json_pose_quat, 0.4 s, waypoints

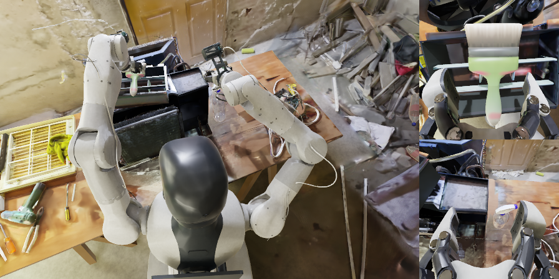R 542 -83 497, 84 35 -42, 40 -91 5, 79. L 558 240 480, 48 0 -88, 5 -100 2, 97. Camera -185 -46 1226, 49 -2 -87, -4 -100 -1
{"right": {"position": [0.542, -0.083, 0.497], "rotation": [0.092, -0.823, -0.187, -0.529], "gripper": 0.079}, "left": {"position": [0.558, 0.240, 0.480], "rotation": [0.006, 0.969, 0.025, 0.245], "gripper": 0.097}}

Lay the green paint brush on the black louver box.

{"right": {"gripper": 0.080}, "left": {"position": [0.450, 0.338, 0.516], "rotation": [0.123, 0.906, 0.003, 0.406], "gripper": 0.098}}
